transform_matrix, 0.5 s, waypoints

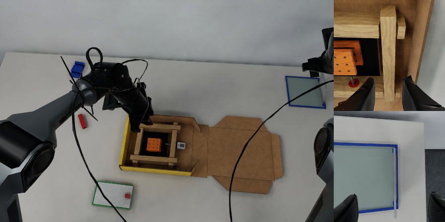R 522 -465 145, 33 -31 -89, -1 -94 33, 59. L 364 45 85, -1 -34 -94, 100 -2 0, 24. Camera 14 -31 821, 45 3 -89, 6 -100 0
right matrix: 0.943 -0.010 0.333 0.522 0.101 -0.944 -0.313 -0.465 0.318 0.329 -0.889 0.145; gripper: 0.059
left matrix: 0.016 1.000 -0.008 0.364 0.940 -0.018 -0.340 0.045 -0.340 -0.002 -0.940 0.085; gripper: 0.024

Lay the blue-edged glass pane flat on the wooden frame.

right matrix: 0.941 -0.020 0.337 0.523 0.098 -0.939 -0.329 -0.477 0.323 0.342 -0.882 0.145; gripper: 0.060
left matrix: 0.016 1.000 -0.009 0.364 0.940 -0.018 -0.340 0.045 -0.340 -0.003 -0.940 0.085
